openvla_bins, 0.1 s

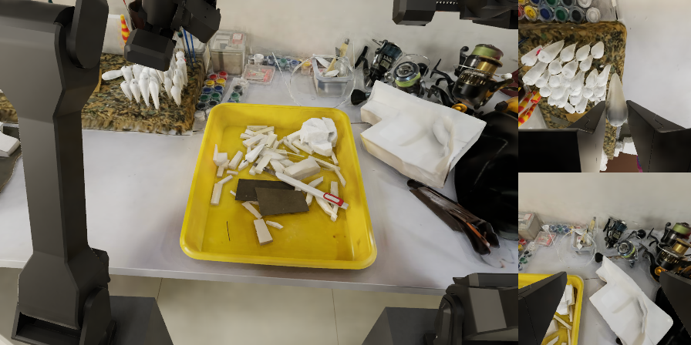R 252 -211 505, -1 -13 99, 100 3 2, 86. L -172 -194 621, -32 51 80, -7 83 -56, 16. Camera 498, 2 -69 -73

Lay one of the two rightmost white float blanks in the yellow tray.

128 128 128 128 128 128 255 130 128 125 131 127 124 41
